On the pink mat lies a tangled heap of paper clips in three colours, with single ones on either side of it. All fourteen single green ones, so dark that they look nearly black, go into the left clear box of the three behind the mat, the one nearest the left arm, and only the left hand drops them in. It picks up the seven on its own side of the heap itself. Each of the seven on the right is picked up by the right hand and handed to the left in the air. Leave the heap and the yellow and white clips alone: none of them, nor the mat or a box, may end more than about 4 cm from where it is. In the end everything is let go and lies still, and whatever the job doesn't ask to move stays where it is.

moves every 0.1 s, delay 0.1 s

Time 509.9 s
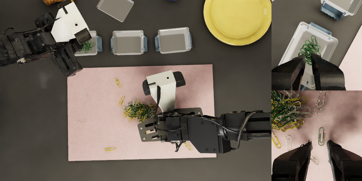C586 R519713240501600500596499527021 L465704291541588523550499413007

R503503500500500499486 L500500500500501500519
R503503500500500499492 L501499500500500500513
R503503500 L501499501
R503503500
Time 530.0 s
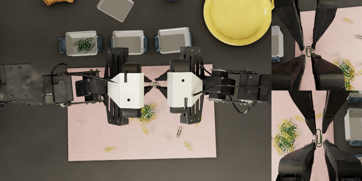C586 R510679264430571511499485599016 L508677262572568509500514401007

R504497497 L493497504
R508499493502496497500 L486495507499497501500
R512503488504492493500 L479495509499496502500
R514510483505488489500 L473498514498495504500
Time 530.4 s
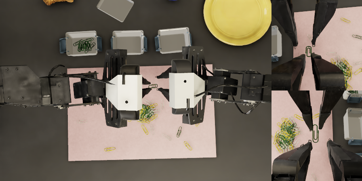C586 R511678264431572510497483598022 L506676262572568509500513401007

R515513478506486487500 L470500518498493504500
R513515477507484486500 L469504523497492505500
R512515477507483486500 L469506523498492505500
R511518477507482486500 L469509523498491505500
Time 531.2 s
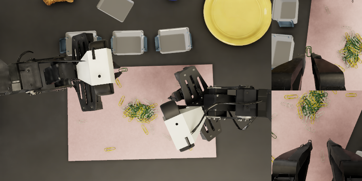C586 R519686253453588503456474586022 L490678272564575515515507401007

R510524480505482485500 L471516522497490505500
R510525479505482485500 L471517522497490505500
R511525479505481485500 L472517522497490505500
R511525480504481485500 L472518521497490505500
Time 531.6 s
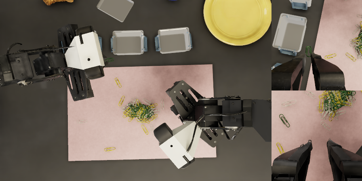C586 R522692247467594500434477572022 L482683278559578519524505403007

R510525481504481485500 L472519521497490505500
R510526482504481486500 L473520520497490505500
R510526482504481486500 L474521520497490505500
R510527484503481485500 L475524518497491505500
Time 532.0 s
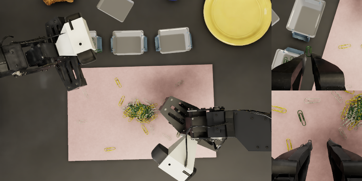C586 R524699242481598499417484554022 L475688284553582522535503406007

R508526485503482486500 L476526517496491505500
R507520490502489490500 L482521512497494504500
R506518493501492492500 L484521510497494504500
R505517495501492492500 L486521508497495504500
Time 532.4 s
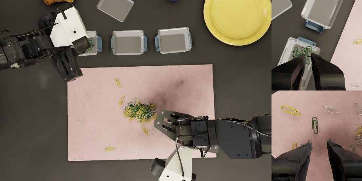C586 R525706239493600500408494538022 L470693288549584524542501409007

R505517496501493492500 L486521508497495504500
R505514496501495494500 L487517507498496504500
R506513496501497495500 L488516506498496504500
R505512496501498497500 L489516504498497504500
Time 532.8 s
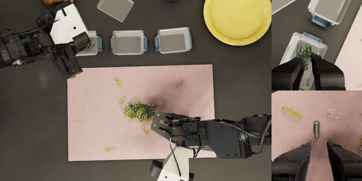C586 R526709238498600500405499532022 L468697290547585524545500411007

R505512496501498497500 L489516504498497504500
R505512496500498497500 L489516504498497504500
R506511496500498497500 L489515504497496504500
R506510496 L490516503497496504500
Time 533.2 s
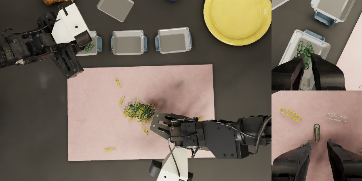C586 R525711238499600500405499532022 L467700290545586523547500412007

R506508497 L491512503497497504500
R506508497 L492509503498498503500
R507507497 L493506504
R507507498 L494504504
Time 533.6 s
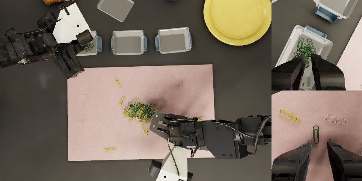C586 R525712238499600500405499531022 L466703290542588522549498413007

R507507497 L494504504
R507507497 L493504504
R505505498 L495503503
R506504498 L496503501
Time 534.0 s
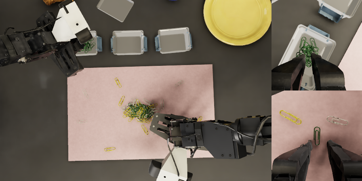C586 R526713238500600500405500531022 L466703291541588522550499413007

R504502499 L497502499
R504502499 L498502499
R503501499 L498502499
R502501499
R503501500
R502502499
R502501499
R502501500
R502501499
R502501500
R502501499
R502501500
R502501500
R502502499
R502502499
R502501500
R502501500
R502502499500500500485 L500499500500500500519
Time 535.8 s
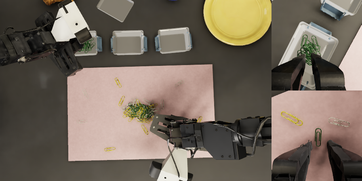C586 R526713238500600500405500531022 L465704291541589522550499413007

R502503499500500500485 L501499500501500500519
R502502500500500500492 L500499500500500500513
R502503500
R502503500
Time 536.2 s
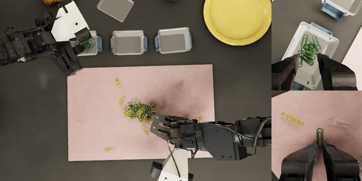C586 R526713238500600500405500530008 L465704291540589522550499414025

R502502500
R502502500
R503503500
R502503500
R502502500
R502502500
R502502499
R502502500
R502502500
R503503500
R502502500
R503503500
R502499500500504502500 L501494500502501499500
R501495501499508505500 L502490500502502498500
R500488503498512508500 L503484496503504497500
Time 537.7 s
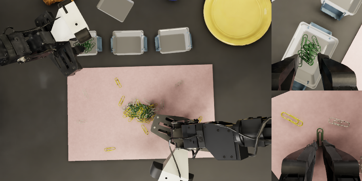C586 R526713237498600500405498532007 L465703291541588523549499413025

R496481505498515511500 L505479493503505496500
R490473510497518514500 L509475488504507496500
R485467514497519516500 L513473483504509497500
R483466519497521516500 L518471480504510496500
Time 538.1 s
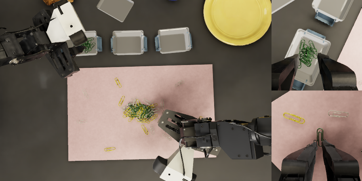C586 R527709238489599499412491548007 L467695289546585524545501411025

R482466521496521516500 L521470480504511496500
R482467522496521516500 L522471479504511496500
R482468523496521516500 L524472478504511495500
R482468524495521517500 L525473477504511495500
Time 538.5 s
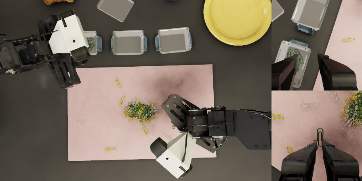C586 R523701243475597499428482567007 L472686283553582522534503406025

R481468524495521517500 L525474477504511495500
R481468525495521517500 L526475477504511495500
R482469525495520516500 L526477476504511495500
R481469526494520516500 L528477476504511494500
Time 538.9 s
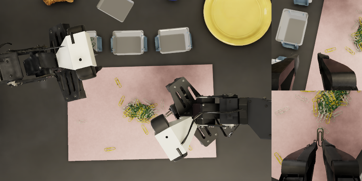C586 R519693250460592501450477583007 L480678275559578518522506403025

R481470527494520517500 L529478475504512495500
R482470526494519517500 L530481476504511495500
R482470525494518517500 L531485476503510495500
R484472524493518517500 L535492478503509495500
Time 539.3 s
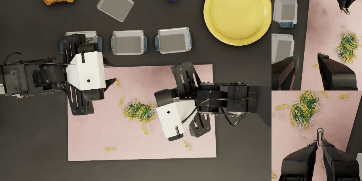C586 R514687257447585505473478594007 L489671268566574513510509401025

R486475522493516517500 L536497481503508495500
R490480516496511513500 L526500487502506497500
R492483512497509511500 L521506494501504497500
R493485509497507510500 L519510498501502497500
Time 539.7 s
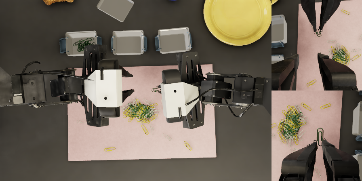C586 R511683261437577508490482598007 L498670263570570510502512401025

R493485510497507510500 L519511500501501497500
R494486509498506508500 L515508500
R495486508499504506500 L513507499
R496488508500503505500 L512506498
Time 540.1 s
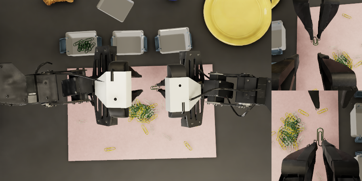C586 R511682262433574509497485599007 L503673263572569510501513401025

R496488507500502504500 L511507499
R495488507500502504500 L511504499
R495488507500502504500 L510504499
R495489506501501504500 L509503499
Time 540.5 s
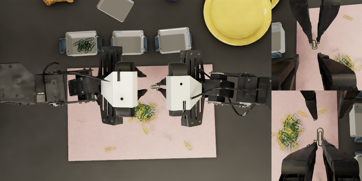C586 R511681263433573509498485599007 L505676263572569510501514401025

R496492503 L510503499
R496494502 L508503498
R497496501 L506501498
R498497501 L505500498
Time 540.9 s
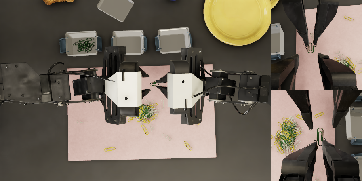C586 R510680264431572510499485599007 L506677264572569510501514401025

R499498500 L505498498
L504499498
L504499498
L503500498
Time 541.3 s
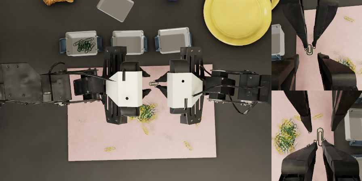C586 R510679264431571510499484599007 L507677264572568510501514401025

L502500498
L501500497
hold
hold
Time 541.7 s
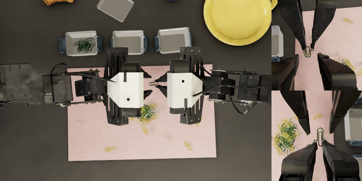C586 R510679264430571511499484599007 L507677263572568510501513401025

hold
L500500501500500500481
L500499501500500500481
L500500501500499500490
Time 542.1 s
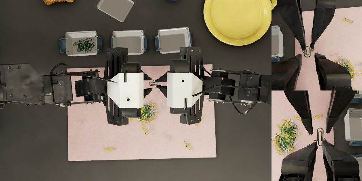C586 R510679264430571510499484599007 L507677263572568510501513401012

hold
hold
hold
hold
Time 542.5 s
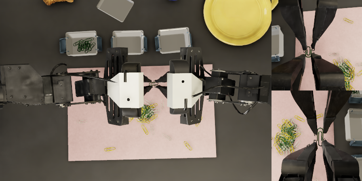C586 R510679264430571510499484599007 L507677263572568510501513401007

hold
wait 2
R500500501500500500534
R499500500500500500534
R500500501500500500522
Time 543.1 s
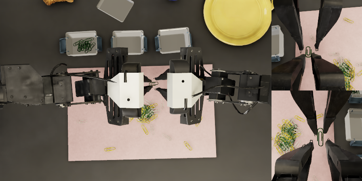C586 R510679264430571510499485599027 L507677263572568510501514401007

R500500500500500500505
hold
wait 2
R504498500499501500500 L493497501
R508495498 L487493502
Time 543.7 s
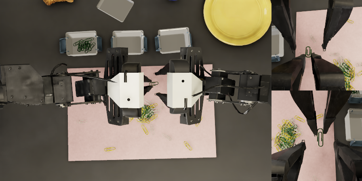C586 R510679264430571510499485599040 L507677263572568510501513401007

R517492495498502500500 L475494510499497502500
R524493492496503500500 L464498516497493504500
R520498493497501499500 L472500516498494503500
R521501490 L471505518498493504500
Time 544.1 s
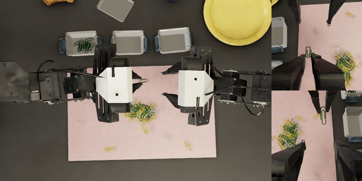C586 R514674263429570511502487599040 L501675265571570511504512401007

R525503487498500498500 L467511519497492505500
R527502486497500498500 L465512522497490506500
R528502485497499499500 L464514525496489506500
R529503485497499499500 L464518525496489506500
